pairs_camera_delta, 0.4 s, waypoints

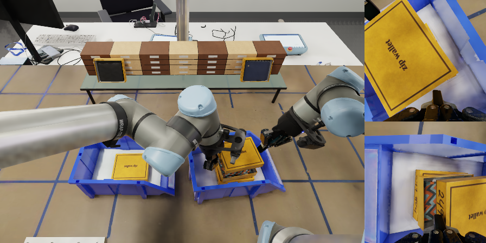R 265 91 694, -44 63 64, -87 -14 -46, 0. L 115 125 670, 29 55 78, -37 82 -44, 0. Camera 759, 0 -62 -78

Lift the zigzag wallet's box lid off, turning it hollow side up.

R: position x=-16 y=-70 z=-42 rotation rx=+0.0 ry=+0.6 rz=+0.8 | L: position x=-17 y=-79 z=-34 rotation rx=+16.3 ry=+28.4 rz=+26.6
